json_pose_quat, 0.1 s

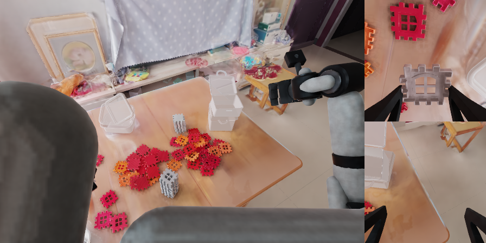R 546 -271 318, 73 -13 -68, 2 -98 21, 89. L 337 400 92, -1 -1 -100, -74 67 0, 52. Base. Camera 63 61 681, 69 1 -72, 2 -100 0
{"right": {"position": [0.546, -0.271, 0.318], "rotation": [0.093, 0.914, 0.054, 0.391], "gripper": 0.089}, "left": {"position": [0.337, 0.400, 0.092], "rotation": [0.005, 0.404, -0.915, 0.001], "gripper": 0.052}, "base": [0.000, 0.000, 0.000]}

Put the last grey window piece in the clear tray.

{"right": {"position": [0.546, -0.270, 0.318]}, "left": {"position": [0.309, 0.405, 0.093], "rotation": [0.005, 0.426, -0.905, -0.001], "gripper": 0.046}}
